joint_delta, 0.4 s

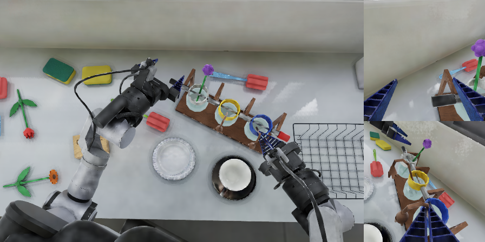R joints -18 -50 15 -104 86 -39 17, 464 -123 206, 52 78 -35, 84 -40 38, 5. L joints -8 8 5 -114 18 41 98, 534 220 198, 95 -14 -28, -14 -99 2, 103. Camera 196 3 1002, 24 12 -96, 45 -89 0

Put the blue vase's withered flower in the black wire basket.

R524393436339534500684495
